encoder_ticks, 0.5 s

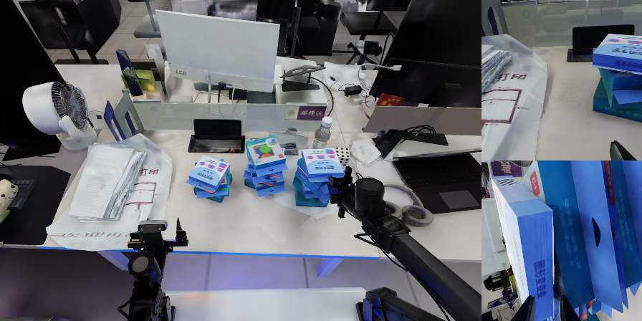R joints 14 59 37 -3 1 95, 346 -219 199, 88 20 -44, -45 -1 -89, 17. L joints 4 1 1 -6 0 5, 244 313 142, 99 5 -15, 4 -100 -7, 88. Camera -99 62 858, 63 1 -77, -1 -100 -2
2211,2715,2472,2015,2054,3133,17,2090,2063,2055,1983,2050,2100,88

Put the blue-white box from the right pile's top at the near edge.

2206,2767,2487,2056,2047,3129,0,2090,2063,2055,1983,2050,2100,88
